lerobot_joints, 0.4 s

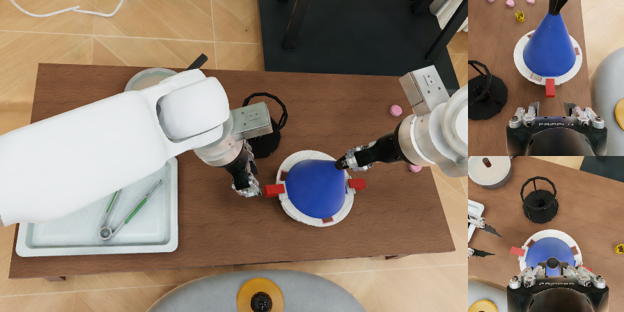R joints 65 58 -120 121 153 -18 31, 411 -143 458, 24 9 -96, 31 -95 -1, 21. L joints -2 -47 59 -98 -38 40 41, 407 2 369, -4 -51 -86, -100 -3 6, 45. Camera 158 198 1068, 39 -20 -90, -10 -98 18
{"right_j1.pos": 64.8, "right_j2.pos": 57.6, "right_j3.pos": -119.5, "right_j4.pos": 121.1, "right_j5.pos": 153.4, "right_j6.pos": -17.9, "right_j7.pos": 31.4, "right_grip.pos": 20, "left_j1.pos": -2.3, "left_j2.pos": -46.9, "left_j3.pos": 59.5, "left_j4.pos": -98.5, "left_j5.pos": -37.8, "left_j6.pos": 40.2, "left_j7.pos": 41.2, "left_grip.pos": 44}

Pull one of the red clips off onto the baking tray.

{"right_j1.pos": 64.8, "right_j2.pos": 57.6, "right_j3.pos": -119.7, "right_j4.pos": 121.5, "right_j5.pos": 154.4, "right_j6.pos": -17.0, "right_j7.pos": 32.4, "right_grip.pos": 0, "left_j1.pos": -2.9, "left_j2.pos": -46.9, "left_j3.pos": 60.1, "left_j4.pos": -98.5, "left_j5.pos": -38.7, "left_j6.pos": 40.0, "left_j7.pos": 40.8, "left_grip.pos": 44}
